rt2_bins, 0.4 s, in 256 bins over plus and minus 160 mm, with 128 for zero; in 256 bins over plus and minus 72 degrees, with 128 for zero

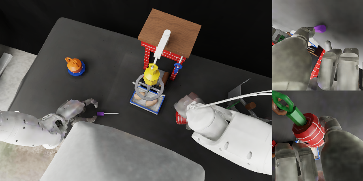R 383 -159 144, -1 -33 -94, -86 -49 18, 52, tips -52 -67 199, -51 -131 198, -22 -77 96, -3 -81 91, 17 -87 82. L 317 216 31, 18 -56 -81, 95 30 1, 35, tips -43 81 195, -43 126 196, -17 82 97, 2 84 90, 22 86 82. Camera 197 -12 875, 30 9 -95, 28 -96 0

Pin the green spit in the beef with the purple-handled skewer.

0 128 128 128 128 128 128 234 128 128 128 128 128 128 128 128 128 128 128 128 128 128 128 131 118 114 127 129 128 210 131 134 125 131 120 126 128 128 128 128 128 128 128 128 128
